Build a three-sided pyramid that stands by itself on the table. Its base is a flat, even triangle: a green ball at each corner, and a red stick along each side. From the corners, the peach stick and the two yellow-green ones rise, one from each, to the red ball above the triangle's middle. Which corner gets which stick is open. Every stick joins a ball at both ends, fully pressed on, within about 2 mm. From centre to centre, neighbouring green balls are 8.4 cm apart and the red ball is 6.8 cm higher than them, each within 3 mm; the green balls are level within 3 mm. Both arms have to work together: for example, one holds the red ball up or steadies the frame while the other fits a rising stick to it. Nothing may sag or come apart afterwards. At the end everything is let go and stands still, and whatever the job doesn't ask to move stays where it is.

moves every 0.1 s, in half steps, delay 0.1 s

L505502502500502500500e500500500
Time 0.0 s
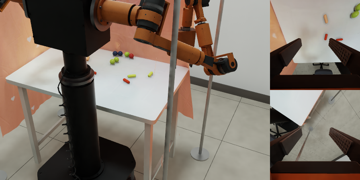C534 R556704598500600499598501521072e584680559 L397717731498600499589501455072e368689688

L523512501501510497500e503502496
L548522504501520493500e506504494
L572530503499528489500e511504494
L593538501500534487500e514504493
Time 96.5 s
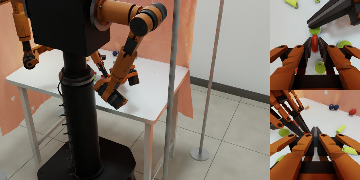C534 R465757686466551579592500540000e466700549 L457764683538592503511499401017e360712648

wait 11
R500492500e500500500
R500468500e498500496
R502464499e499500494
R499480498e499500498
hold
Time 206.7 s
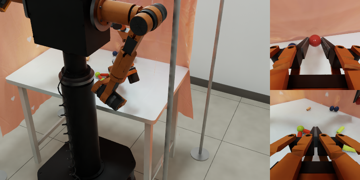C534 R463753683466552578592500540000e464699546 L497748745529584546584500446034e399680683

L486512491497510506500e489508501
L479518486495514507500e482512500
L472524481495516507500e476516501
L465528478493520508500e470520502
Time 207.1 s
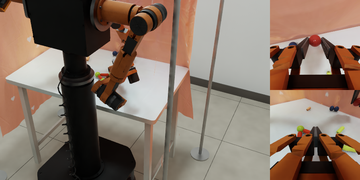C534 R463753683466552578592500540000e464699546 L494751743530586541578502438034e396682684

L462528475492524511500e467520502
L457528471492528511500e464522501
L457528466491532509500e459524499
L454528463490534507500e454524499
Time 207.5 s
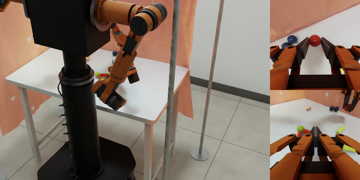C534 R463753683466552578592500540000e464699546 L486757736531591529562504422034e388686684

L453524462492536506500e453524500
L453520462494536506500e452522498
L453516459493538504500e453522497
L453512459494540501500e451520497
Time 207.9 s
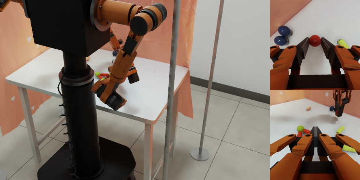C534 R463753683466552578592500540000e464699546 L476761728533593515537502407034e378691684

L453508459496540500500e451518497
L454506461496538500500e452516496
L460502462496536497500e457514496
L461498464498536496500e456514494
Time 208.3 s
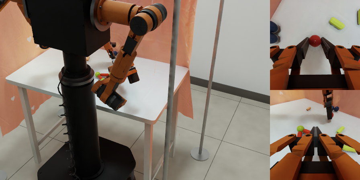C534 R463753683466552578592500540000e464699546 L467761719536593502508499400034e369694683

L464496467500534496500e460512494
L469494471500528496500e466510495
L473496476500524496500e470506495
L478496480500520496500e476506497
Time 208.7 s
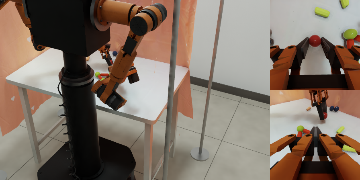C534 R463753683466552578592500540000e464699546 L461760713539592494485500401034e362696682

L485496485501514497500e483504498
L491498491500508500500e490502498
L496498497e497500499
hold
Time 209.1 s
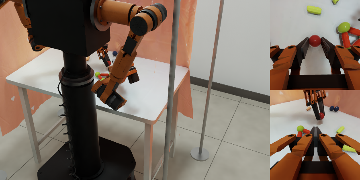C534 R463753683466552578592500540000e464699546 L458760711539592491478500402034e359697682

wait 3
L500504500
L502508499
L503508501
L501508502
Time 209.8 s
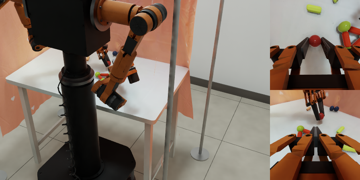C534 R463753683466552578592500540000e464699546 L458761711539592491478500402034e359697682

L500506500
L502504499
L500504500
L500504500
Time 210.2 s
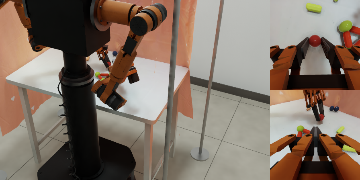C534 R463753683466552578592500540000e464699546 L459762711539591491478500403034e359697681

L502504499
L502506499
L501504502
L500504500
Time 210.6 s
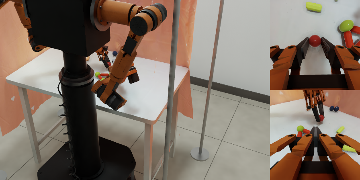C534 R463753683466552578592500540000e464699546 L459763711539592491478500402034e359697681

L500504500501500497500
L500506500
L500506500
L502504499
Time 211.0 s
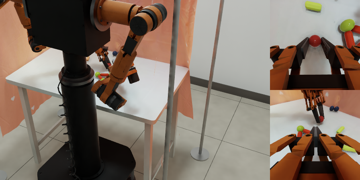C534 R463753683466552578592500540000e464699546 L459764710540591491478500403034e359698680

L503504501
L500502500
hold
hold
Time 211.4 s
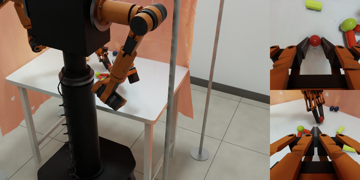C534 R463753683466552578592500540000e464699546 L459765711540591491478500402034e359698680

hold
hold
L500500500500500500515
L500500500500500500515
L501500502500500500512
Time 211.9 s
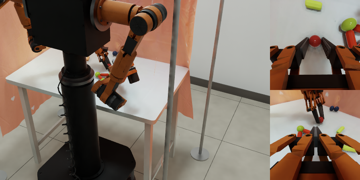C534 R463753683466552578592500540000e464699546 L459765711540591491478500402044e359698680

hold
hold
hold
hold
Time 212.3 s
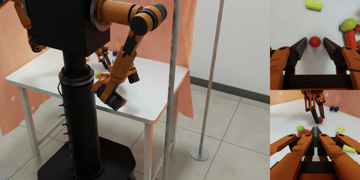C534 R463753683466552578592500540000e464699546 L459765711540591491478500402046e358698680

L496490500
L491478500
L489474501
L492480502
L492480502
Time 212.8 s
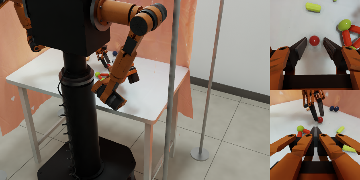C534 R463753683466552578592500540000e464699546 L457761711540591491478500403046e357698681

L492476502
L492472502
L495480503
L496480502500500500495
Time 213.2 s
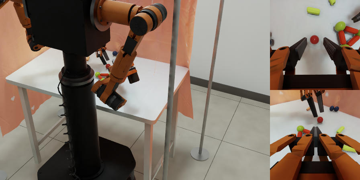C534 R463753683466552578592500540000e464699546 L456755711540591491477500403046e356697682

L500474500500500500495
L500472500500500500495
L500472500500500500492
L500482500500500500492
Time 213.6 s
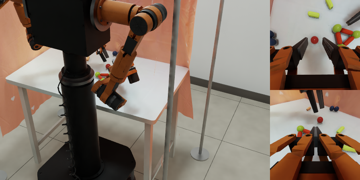C534 R463753683466552578592500540000e464699546 L456750711540591491478500403039e357696684

L500494500500500500493
hold
hold
hold
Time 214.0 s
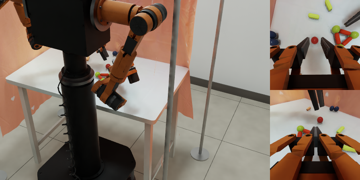C534 R463753683466552578592500540000e464699546 L456749711540591491477500403033e357695684

L499500503500498500500e500500500
L496504505499492503500e501502497
L491510509500486504500e502504495
L485514515501480506500e500506491
L481518519500472509500e499508489
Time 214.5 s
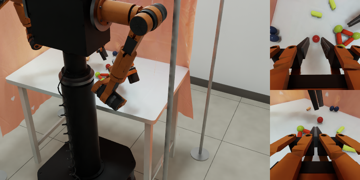C534 R463753683466552578592500540000e464699546 L454751714538592495488500401033e356696683

L480520522500468509500e500510487
L476520524502464508500e497512481
L471520527504458507500e496514480
L468520528504454507500e495516478
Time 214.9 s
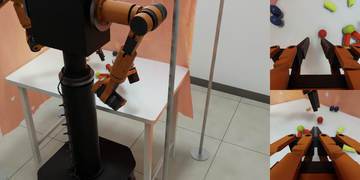C534 R463753683466552578592500540000e464699546 L448755719533594506517501401033e356698680

L466518529504450507500e497516477
L465514532506448503500e498516474
L465512532508448502500e495516473
L461510530507446501500e496514475
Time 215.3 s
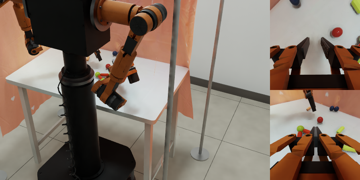C534 R463753683466552578592500540000e464699546 L441758726524595521554505416033e355701675

L461504530510446497500e495514473
L461500530512448496500e495514473
L462498527511450494500e498514474
L465496523512450493500e498512474
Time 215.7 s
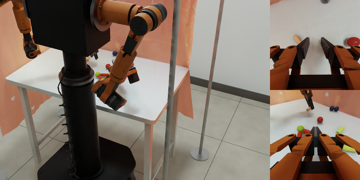C534 R463753683466552578592500540000e464699546 L433758733515592536583508445033e354704670

L466494520511452492500e499512476
L467490520511458492500e497510477
L471488518511462492500e496510480
L475490513511466490500e497508481
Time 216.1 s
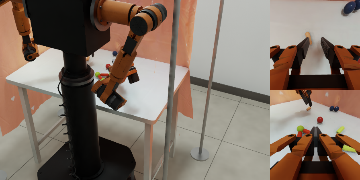C534 R463753683466552578592500540000e464699546 L426756737507588548597505476033e354707665

L478490509511472490500e495508482
L481492508508478494500e495506487
L487494505507484496500e500504491
L493496504504492498500e499502494
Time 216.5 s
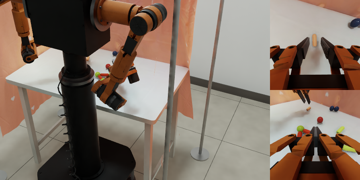C534 R463753683466552578592500540000e464699546 L422754739503584554600500494033e353708662

Le499500498
hold
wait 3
R500500500500500500540
R500500500500500500540
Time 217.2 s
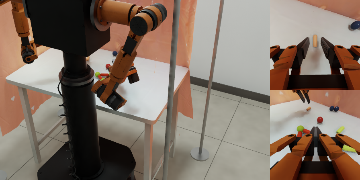C534 R463753683466552578592500540007e464699546 L422754739503584555600500494033e353708662

R500500500500500500540
R500500500500500500521
R500500500500500500508
hold
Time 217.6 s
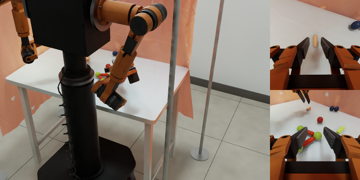C534 R463753683466552578592500540046e464699546 L422754739503584555600500494033e353708662

hold
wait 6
R498500513e505502509
R495502546505500502500e517508532
R493502581508502502500e529510555
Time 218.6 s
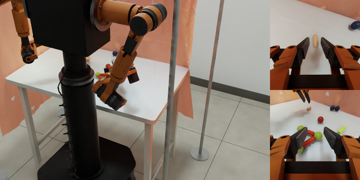C534 R462754686465551578591500541046e466700549 L422754739503584555600500494033e353708662

R493502594509502504500e536510567
R494502587508502502500e535506565
R499502557e523502544
R500498525e509500518
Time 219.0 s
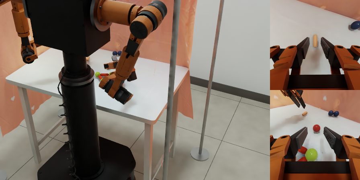C534 R461755702466547581592500539046e472701559 L422754739503584555600500494033e353708662

R501498506
hold
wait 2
R497504506e503500505
R489518522503500501500e511500521
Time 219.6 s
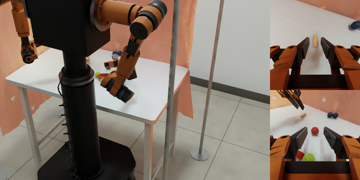C534 R461755703466547581592500539046e473701563 L422754739503584555600500494033e353708662

R481534537e520498537
R482542543e525498548
R488540538e524496546
R493528524497500499500e515496533
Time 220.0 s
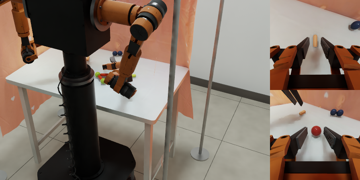C534 R457763711465546582592499540046e476701568 L422754739503584555600500494033e353708662

R498510510e507498514
hold
hold
hold
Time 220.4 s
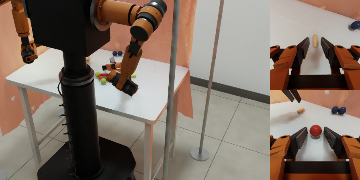C534 R457764712465547581592499539046e478701572 L422754739503584555600500494033e353708662

hold
R500502500500500500495
R500500500500500500495
R500500500500500500495
R500500500500500500490
R500500500500500500495
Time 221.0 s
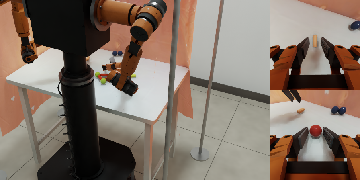C534 R457764712465547581592499539038e478701572 L422754739503584555600500494033e353708662

R500500500500500500490
R500500500500500500490
R500500500500500500495
R501500502500500500490
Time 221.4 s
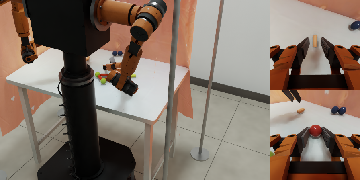C534 R457764712465547581592499539034e478701572 L422754739503584555600500494033e353708662

R500500500500500500495
R500500500500500500495
R500500500500500500495
R500500500500500500505
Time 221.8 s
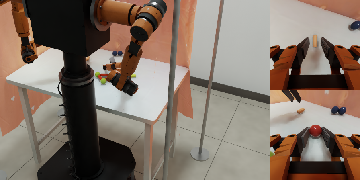C534 R457764712465547581592500539034e477701570 L422754739503584555600500494033e353708662

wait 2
R499496494e495500491
R495488478e485504472
R489480454503500501500e472504447
R487470432e461502426
R484464418e454498413
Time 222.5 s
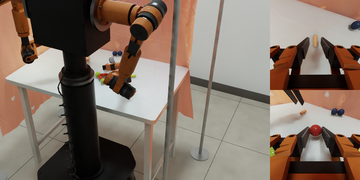C534 R456760704466545582592499539034e473701562 L422754739503584555600500494033e353708662

R484458409e452492410
R485456408e453486412
R488458418e459482422
R491466437e468482440
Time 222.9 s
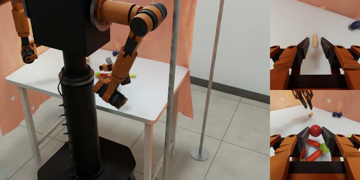C534 R453750687466545582592499539034e464699546 L422754739503584555600500494033e353708662

R495478460497500499500e481488465
R498492483e493496486
R498500496
hold
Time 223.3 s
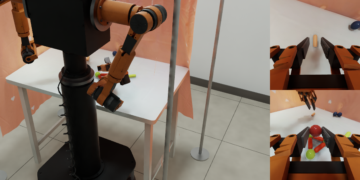C534 R453748681466547582592500539034e461698539 L422754739503584555600500494033e353708662

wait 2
R502498499503498496500e500500500
R500500500505494488500e500500500
R500500500504492486500e500500500
R500500500503496494500e500500500
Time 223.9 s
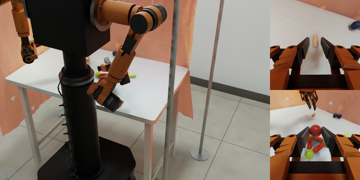C534 R452748681466547581590493542034e461698539 L422754739503584555600500494033e353708662

hold
hold
hold
hold
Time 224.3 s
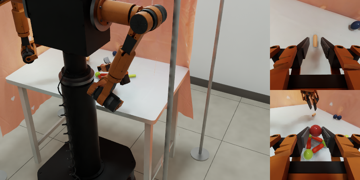C534 R453747681466546582590492543034e461698539 L422754739503584555600500494033e353708662

L501522511e496500500
L502564530e492498502
L499572532e490498503
L497536515e494500501
L499508503
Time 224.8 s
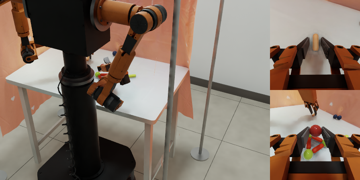C534 R453747681466546582590492543034e461698539 L422765743502584554600501494033e352708662

hold
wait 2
L500500500500500500495
L500500500500500500495
L500500500500500500492
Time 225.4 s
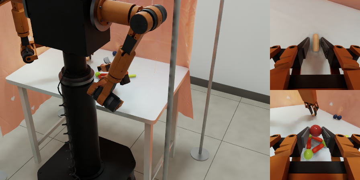C534 R453747681466546582590492543034e461698539 L422765743502584554600501494028e352708662

L500500500500500500492
L500500500500500500492
L500500500500500500492
L500500500500500500492
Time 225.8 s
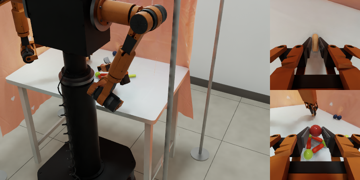C534 R453747681466546582590492543034e461698539 L422765743502584554600501494018e352708662

L500500500500500500492
L500500500500500500495
L500500500500500500495
L500488496500500500506
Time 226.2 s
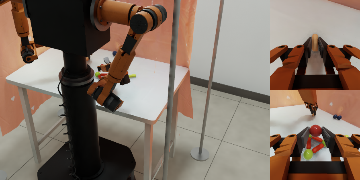C534 R453747681466546582590492543034e461698539 L422765743502584554600501494017e352708662

L500478491
L500474491
L500476491
L500476491
